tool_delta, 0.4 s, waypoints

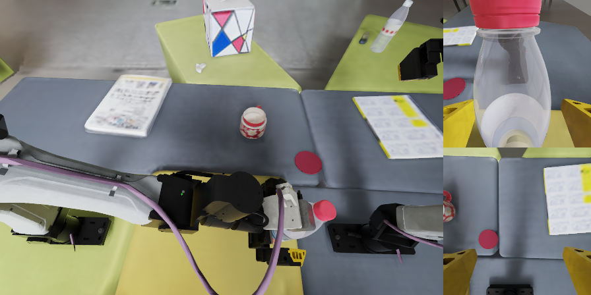R 436 255 344, 1 89 45, 100 0 -2, 94. L 141 395 77, 92 40 -6, -6 0 -100, 93. Camera 573, -1 84 55, 100 1 0

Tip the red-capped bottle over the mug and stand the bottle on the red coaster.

R500500500 L498498501500499500501
